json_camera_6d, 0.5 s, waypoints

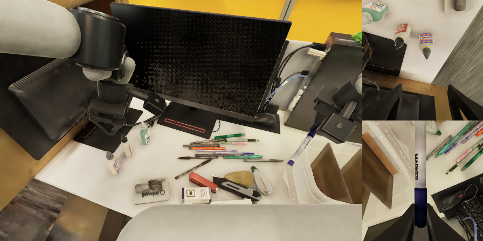R 331 16 435, -5 59 81, -74 -57 36, 13. L -165 6 436, -26 66 70, -3 72 -69, 55. Base. Camera 538, 0 -69 -72
{"right": {"position": [0.331, 0.016, 0.435], "rotation": [-0.674, 0.576, -0.463, -0.737, -0.569, 0.364], "gripper": 0.013}, "left": {"position": [-0.165, 0.006, 0.436], "rotation": [0.965, 0.197, 0.171, -0.025, 0.722, -0.691], "gripper": 0.055}, "base": [0.000, 0.000, 0.000]}

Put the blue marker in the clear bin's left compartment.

{"right": {"position": [0.379, 0.024, 0.435], "rotation": [-0.422, 0.794, -0.437, -0.906, -0.350, 0.238], "gripper": 0.008}, "left": {"position": [-0.165, 0.006, 0.436], "rotation": [0.965, 0.197, 0.171, -0.025, 0.723, -0.690], "gripper": 0.056}, "base": [0.000, 0.000, 0.000]}
